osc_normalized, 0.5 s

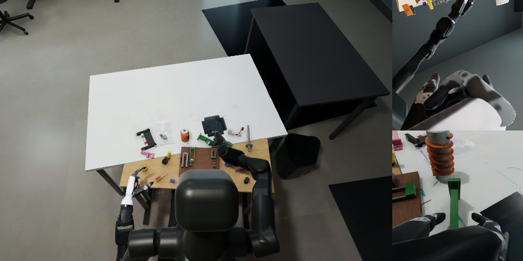R 615 -52 35, 27 80 -53, 94 -33 -1, 38, tips -22 101 166, -24 158 181, -27 98 112, -47 103 114, -64 103 107. L 324 262 163, 39 -89 22, 85 44 29, 73, tips 47 93 160, 49 186 161, 42 111 103, 62 113 95, 77 117 89. Camera -90 27 1272, 52 -1 -85, -1 -100 0

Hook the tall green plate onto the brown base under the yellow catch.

[0.017, 0.015, -0.015, 0.000, 0.000, 0.000, 0.02, 0.000, 0.000, 0.000, 0.000, 0.000, 0.000, 0.000, 0.000, 0.000, 0.000, 0.000, 0.000, 0.000, 0.000, 0.000, 0.000, 0.000, 0.000, 0.000, 0.000, 0.000, -1.00, 0.000, 0.000, 0.000, 0.000, 0.000, 0.000, 0.000, 0.000, 0.000, 0.000, 0.000, 0.000, 0.000, 0.000, 0.000]
